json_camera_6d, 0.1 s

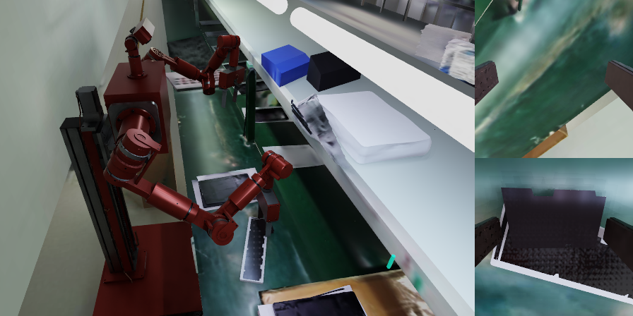R 101 249 1238, -1 82 57, 22 55 -80, 88. L -41 -284 1677, -12 85 52, -53 39 -75, 94. Camera 925, 0 -83 -56
{"right": {"position": [0.101, 0.249, 1.238], "rotation": [0.976, -0.118, 0.185, 0.220, 0.554, -0.803], "gripper": 0.088}, "left": {"position": [-0.041, -0.284, 1.677], "rotation": [0.841, 0.362, -0.403, -0.529, 0.390, -0.754], "gripper": 0.094}}

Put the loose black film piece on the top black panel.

{"right": {"position": [0.100, 0.251, 1.238], "rotation": [0.977, -0.124, 0.172, 0.212, 0.554, -0.805], "gripper": 0.087}, "left": {"position": [-0.041, -0.284, 1.677], "rotation": [0.841, 0.361, -0.403, -0.529, 0.390, -0.754], "gripper": 0.094}}
